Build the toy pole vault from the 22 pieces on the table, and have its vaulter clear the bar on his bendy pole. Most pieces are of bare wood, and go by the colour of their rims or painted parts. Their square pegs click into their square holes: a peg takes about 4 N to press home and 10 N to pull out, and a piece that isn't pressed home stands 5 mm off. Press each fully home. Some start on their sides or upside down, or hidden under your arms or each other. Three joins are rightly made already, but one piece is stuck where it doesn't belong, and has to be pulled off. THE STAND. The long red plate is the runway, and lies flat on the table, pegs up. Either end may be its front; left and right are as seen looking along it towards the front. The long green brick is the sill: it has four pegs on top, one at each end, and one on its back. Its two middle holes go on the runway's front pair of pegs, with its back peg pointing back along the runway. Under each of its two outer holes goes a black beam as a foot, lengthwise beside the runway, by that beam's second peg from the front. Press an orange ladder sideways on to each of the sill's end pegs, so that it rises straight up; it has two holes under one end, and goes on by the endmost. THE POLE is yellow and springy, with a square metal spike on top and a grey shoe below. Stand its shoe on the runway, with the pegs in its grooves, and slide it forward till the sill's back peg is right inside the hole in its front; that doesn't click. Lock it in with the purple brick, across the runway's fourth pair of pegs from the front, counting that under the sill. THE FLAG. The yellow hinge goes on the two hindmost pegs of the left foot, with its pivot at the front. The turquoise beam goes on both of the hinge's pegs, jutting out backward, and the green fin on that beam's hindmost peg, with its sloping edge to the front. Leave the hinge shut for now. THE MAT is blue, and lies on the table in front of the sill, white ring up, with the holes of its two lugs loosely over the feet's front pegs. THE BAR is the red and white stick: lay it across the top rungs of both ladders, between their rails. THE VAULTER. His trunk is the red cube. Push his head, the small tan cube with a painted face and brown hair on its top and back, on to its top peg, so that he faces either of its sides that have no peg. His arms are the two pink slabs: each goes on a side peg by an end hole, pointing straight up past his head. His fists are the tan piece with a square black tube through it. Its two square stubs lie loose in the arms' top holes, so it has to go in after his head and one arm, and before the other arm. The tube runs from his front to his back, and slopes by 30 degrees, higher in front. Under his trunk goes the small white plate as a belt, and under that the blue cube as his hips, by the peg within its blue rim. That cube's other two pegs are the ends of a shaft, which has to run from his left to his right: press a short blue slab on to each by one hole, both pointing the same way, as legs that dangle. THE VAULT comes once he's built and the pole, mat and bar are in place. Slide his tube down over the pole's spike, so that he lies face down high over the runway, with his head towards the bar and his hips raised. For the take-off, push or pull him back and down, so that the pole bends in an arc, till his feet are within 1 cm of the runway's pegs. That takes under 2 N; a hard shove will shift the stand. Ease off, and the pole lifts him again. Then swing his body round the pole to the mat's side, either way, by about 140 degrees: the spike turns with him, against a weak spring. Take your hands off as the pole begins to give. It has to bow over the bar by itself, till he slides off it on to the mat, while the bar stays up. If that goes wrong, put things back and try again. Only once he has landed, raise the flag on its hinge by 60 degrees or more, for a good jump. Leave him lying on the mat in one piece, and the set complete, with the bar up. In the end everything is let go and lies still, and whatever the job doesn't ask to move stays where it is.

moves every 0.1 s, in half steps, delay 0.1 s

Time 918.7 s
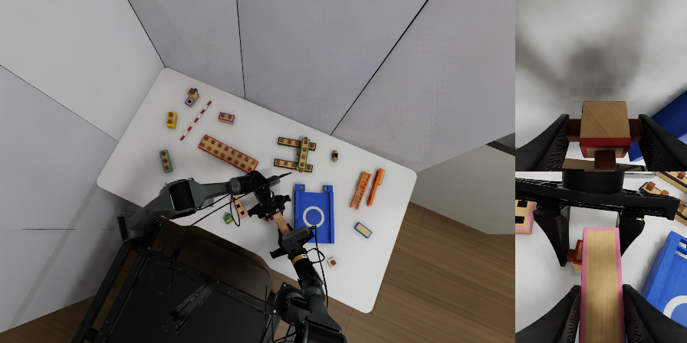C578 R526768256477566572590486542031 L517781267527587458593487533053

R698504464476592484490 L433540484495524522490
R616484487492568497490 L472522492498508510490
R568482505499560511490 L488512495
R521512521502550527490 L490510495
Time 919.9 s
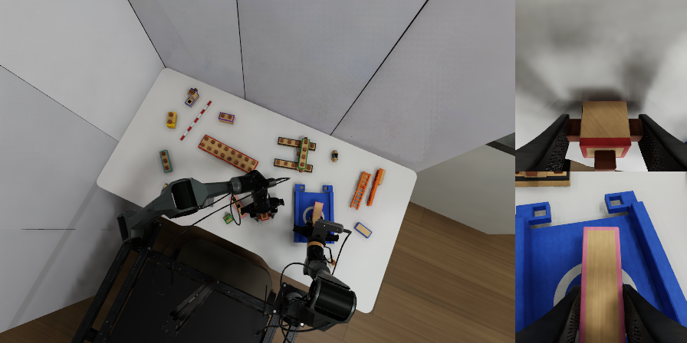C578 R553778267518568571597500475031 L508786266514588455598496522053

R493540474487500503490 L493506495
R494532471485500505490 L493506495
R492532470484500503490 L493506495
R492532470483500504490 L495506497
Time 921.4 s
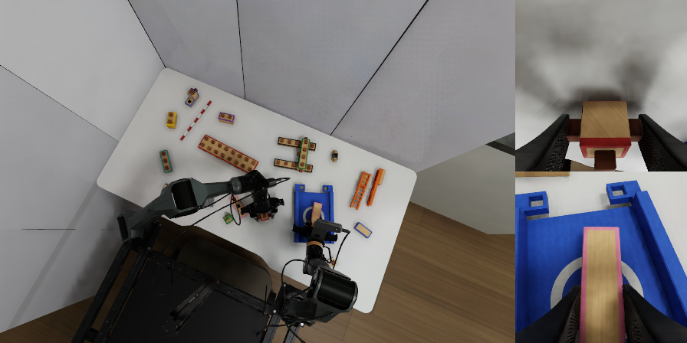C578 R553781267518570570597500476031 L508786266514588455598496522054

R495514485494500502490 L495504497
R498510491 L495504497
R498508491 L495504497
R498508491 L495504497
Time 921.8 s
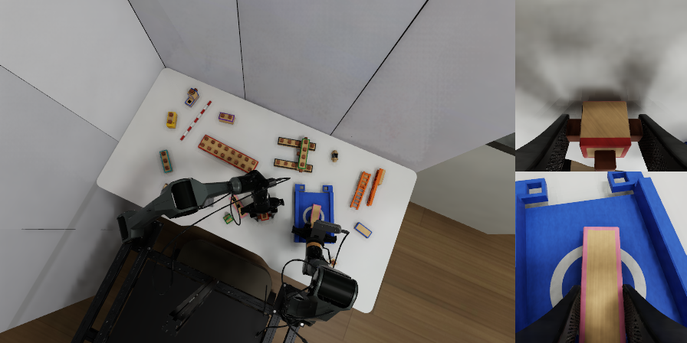C578 R553783265517571568597500476031 L508786266514588455598496522054

R498506491 L495504497
R498506491 L495504497
R499506493 L495504497
R499506493 L495504497
R499506493 L495504497
R499506493497500500515 L496500498498500501516
R499508493497500500515 L497494500498500501516
R499508493498500501512 L497494500498500501513
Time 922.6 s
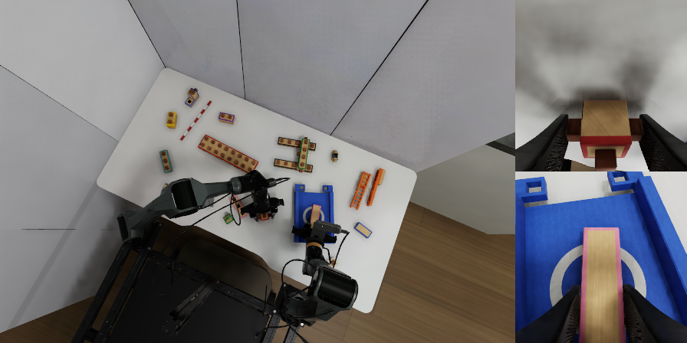C578 R553783265517571568597500476038 L507786265513588454598497521061

R498508494 L505490503
R498504494 L510490505
R498504494 L510490505
R498504494 L510490505
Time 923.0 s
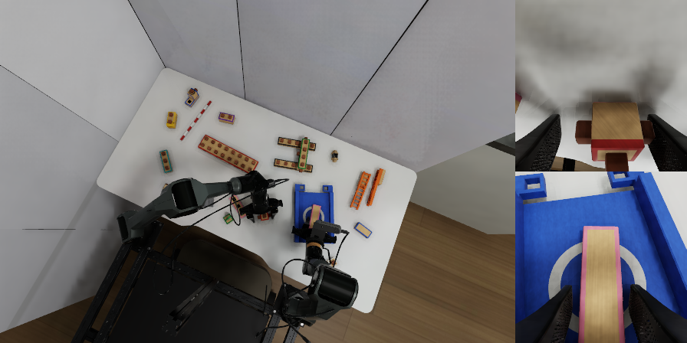C578 R553784265517572567597500476044 L506787265511588453598499521068

R499502496 L510490505
R499502496 L510490505
R498504494 L510490505
R498504494 L510490505
R498504494 L510490505
R498504494 L510490505
R498504494 L510490505
R498504494 L508492506
R498502494 L508490506
R498502494 L508490506
L507492505
L508492506
L508490506
L508490506
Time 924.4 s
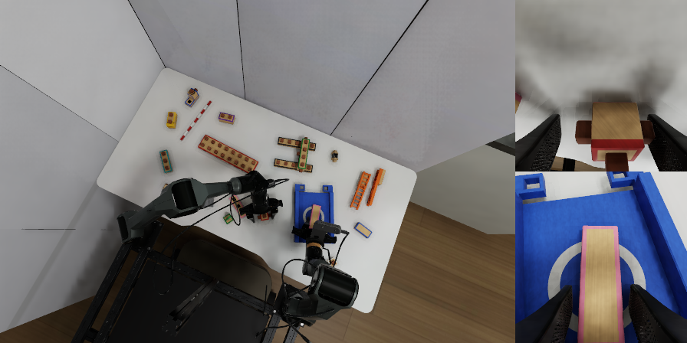C578 R553784265517572567597500476044 L506787265511588453598499521068

L508490506
L508490506
L507492505
L508492503
L508492503
L507492505
R498494489 L510472515
R496484477497500500500 L512454526
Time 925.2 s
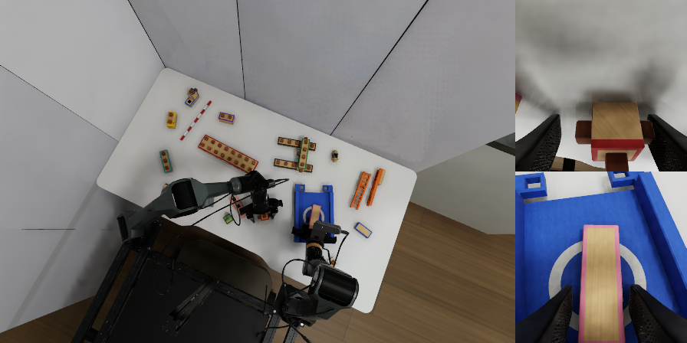C578 R552784264517572567597500476044 L506786265511588453598499520068

R494470471 L515426542503500495500
R492460470 L520404557506498492500
R493452477 L511384565517504483500
R497444484 L502372567524510476500
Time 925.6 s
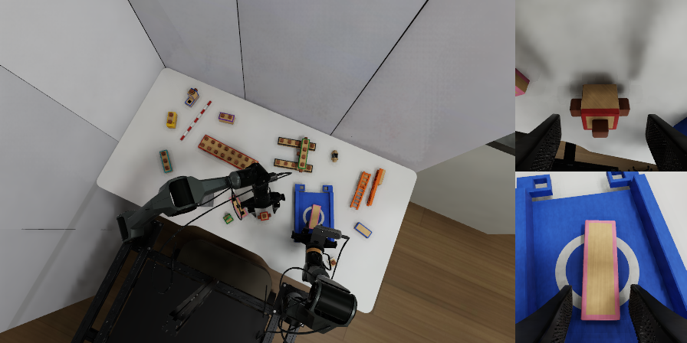C578 R551779260517572567597499476044 L508776271512588455598496519068

R499462493 L485370566531516471500
R500480497 L475370566533522471500
R503490503 L460376564536524474500
R505490506 L448384563537524476500
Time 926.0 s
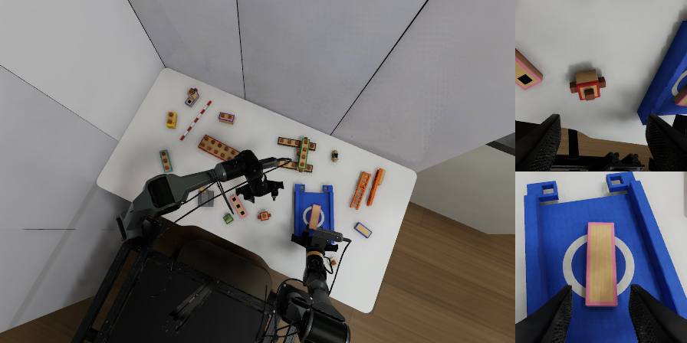C578 R551774257516573566597500476044 L506755282522592468597480509068

R505490509 L437392562540524479500
R505490509 L432396562541524480500
R505490509 L426402564542524485500
R504492507 L419406565544524486500
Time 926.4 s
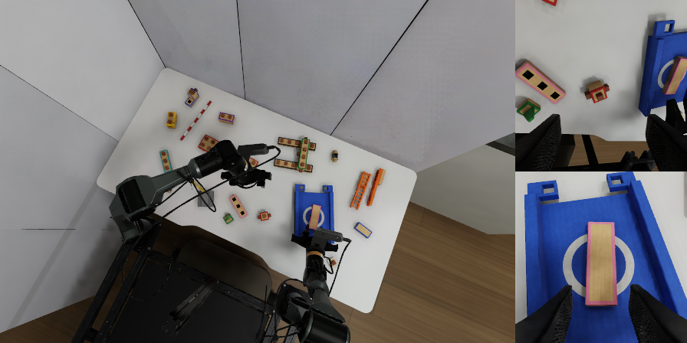C578 R551774257516573566597500476044 L496737292530594484594468490068

R504492507 L411414566543524489500
R504492507 L406420568544522493500
R504490507 L401430572546520498494
R504492507 L397440573544520502494
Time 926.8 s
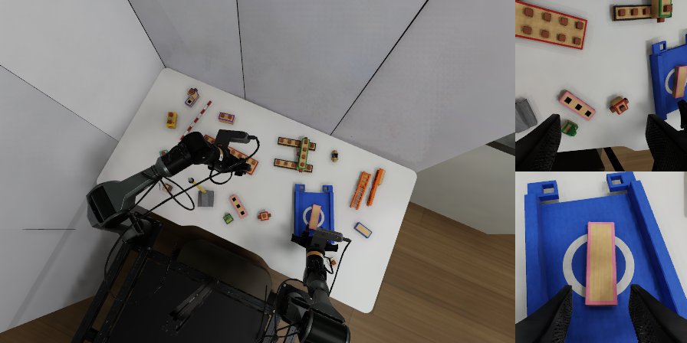C578 R551774257516573566597500476044 L481723302534594502590468471067

R504492507 L392458577541518507495
R504494507 L389470580537516513500
R502494506 L389496580528512521500
R504494505 L390514581521510524500
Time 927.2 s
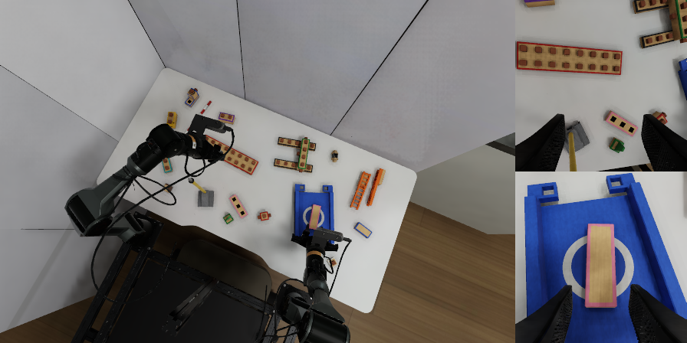C578 R551773258516573566597500476044 L462717315530593519588480457061

R504494505 L397544573508508528495
R504494505 L403564565498506528495
R504494505 L411586547487502527500
R504494505 L418606536478500527500
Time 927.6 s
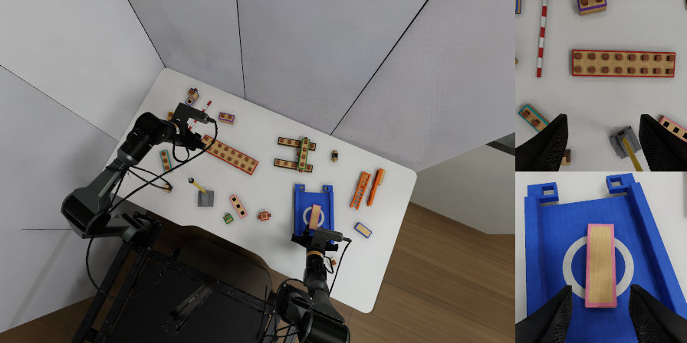C578 R551773258516573566597500476044 L445724327517596521589495454057

R504494505 L426616516470498526500
R502494506 L430620502466498522500
R501494504 L436620481462498520500
R501496502 L439618466459498520500
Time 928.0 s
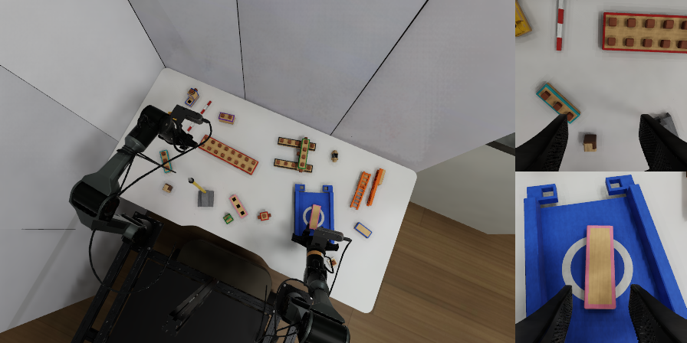C578 R551773258517573566597500476044 L431743328502600503590500456057

L443612446458498518500
L445606434456496517500
L448594418456496517500
L450586408458498515500
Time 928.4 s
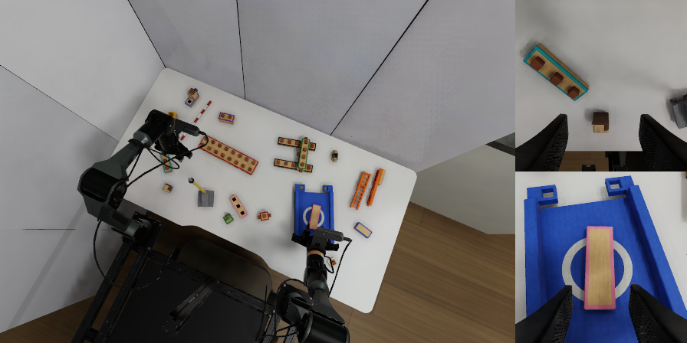C578 R551773258517573566597500476044 L421760319490597478590500457057

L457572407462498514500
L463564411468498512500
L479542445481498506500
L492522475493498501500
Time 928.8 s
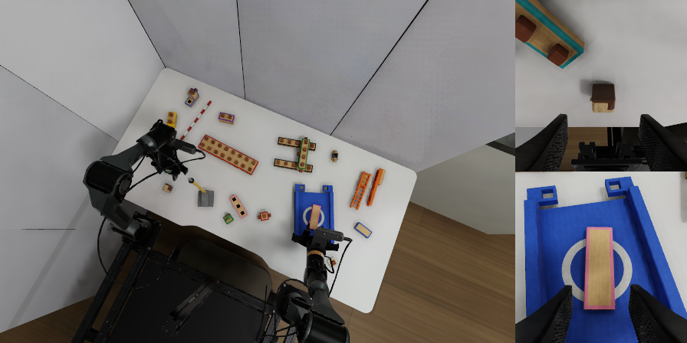C578 R551773258517573566597500476044 L413771303481588457591499458057

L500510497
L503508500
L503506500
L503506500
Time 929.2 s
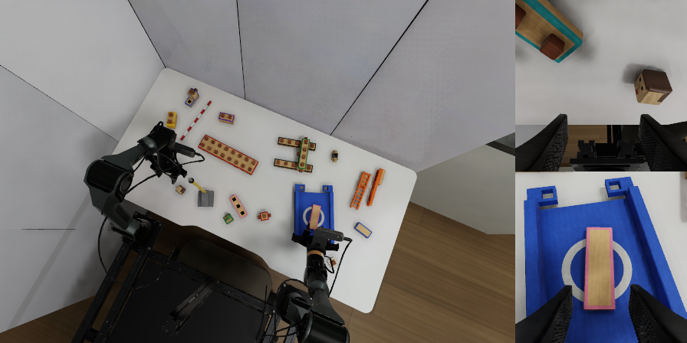C578 R551773258517573566597500476044 L412772302481587455591499459057

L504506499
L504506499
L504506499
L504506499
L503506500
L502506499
